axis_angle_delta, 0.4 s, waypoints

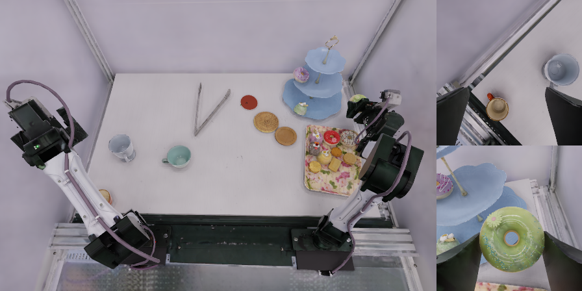R 463 -478 160, 100 -2 -3, -3 -99 -15, 62. L 198 497 302, 53 57 -63, 73 -69 -1, 86. Camera -178 14 941, 50 3 -86, 3 -100 -2

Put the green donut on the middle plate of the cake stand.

right position: 9.3 2.4 3.1; rotation: -0.28 -0.52 0.80 23.2; gripper: 4.3
left position: 0.0 0.0 0.0; rotation: -0.39 0.89 0.24 0.1; gripper: 8.6
